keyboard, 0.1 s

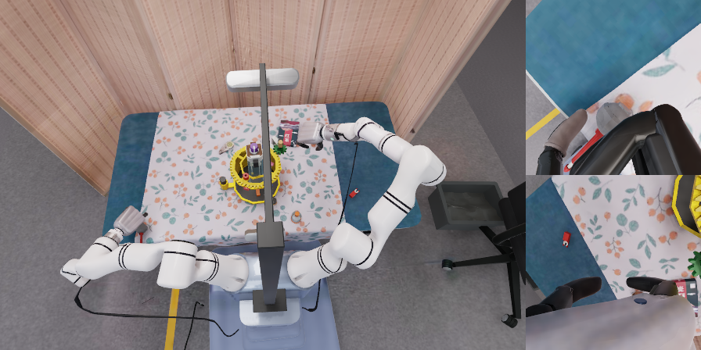R 177 971 643, 21 97 -8, -88 22 41, 28, tips -8 97 120, -22 121 148, -26 82 95, -39 82 75, -57 86 66. L -551 1177 415, -12 99 10, 61 -1 79, 57, tips 19 86 125, 37 140 142, 39 81 90, 54 82 79, 65 87 60. Camera 1245, -1 88 48, 100 2 0

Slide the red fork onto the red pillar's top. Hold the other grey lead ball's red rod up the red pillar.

R> d10 f8 s2 k1 z7 L> z7
